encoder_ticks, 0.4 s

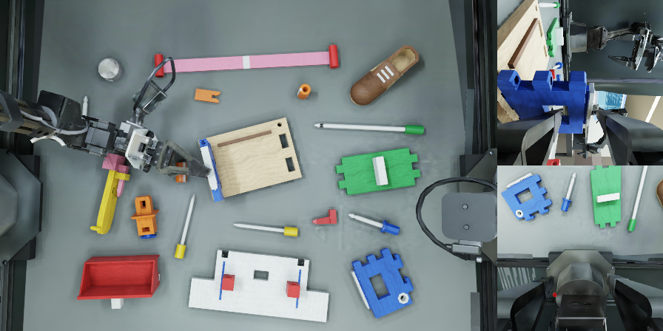R joints 0 -38 39 0 95 1, -1 -330 208, -1 -11 -99, 100 0 -1, 63. L joints 34 32 55 49 -89 -93, 57 71 84, -27 -96 0, 2 0 100, 35. Camera 24 -4 714, 7 0 -100, 0 -100 -1
2043,1615,2486,2053,3123,2055,63,2435,2415,2678,2606,1035,991,35

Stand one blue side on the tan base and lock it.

2043,1615,2486,2053,3123,2055,63,2432,2421,2669,2596,1046,1011,31
